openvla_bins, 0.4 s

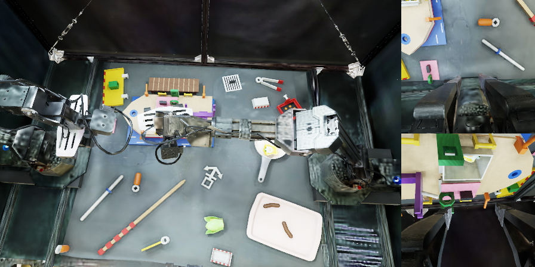R -118 -66 821, -21 -19 96, -97 12 -19, 57. L -284 14 702, 16 36 92, -5 93 -35, 23. Camera 899, 0 -35 -94

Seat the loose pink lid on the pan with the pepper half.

139 130 122 121 128 142 235 132 119 148 131 124 129 92
